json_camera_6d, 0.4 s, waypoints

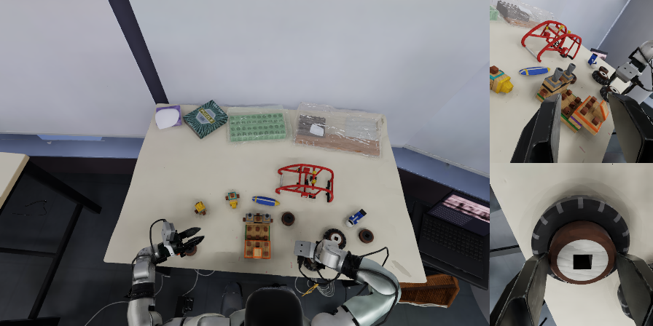R 255 344 925, -1 46 89, 26 -86 45, 51. L -149 232 837, 90 -35 27, 41 44 -80, 36. Camera 1021, 0 -48 -88
{"right": {"position": [0.255, 0.344, 0.925], "rotation": [-0.967, -0.230, 0.113, 0.256, -0.857, 0.448], "gripper": 0.051}, "left": {"position": [-0.149, 0.232, 0.837], "rotation": [-0.165, -0.826, -0.538, 0.414, 0.438, -0.798], "gripper": 0.036}}

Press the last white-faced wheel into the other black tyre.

{"right": {"position": [0.254, 0.347, 0.930], "rotation": [-0.929, -0.329, 0.170, 0.370, -0.820, 0.437], "gripper": 0.038}, "left": {"position": [-0.149, 0.232, 0.837], "rotation": [-0.164, -0.826, -0.539, 0.415, 0.438, -0.797], "gripper": 0.036}}
